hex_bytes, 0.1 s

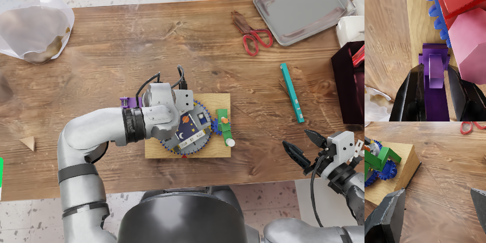R 272 595 107, -50 45 74, 86 25 43, 65. L -79 642 210, -20 95 25, 4 27 -96, 23. Camera 737, 0 97 24, 100 0 0

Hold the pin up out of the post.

8008008008008008002AA800800800800800800B1D
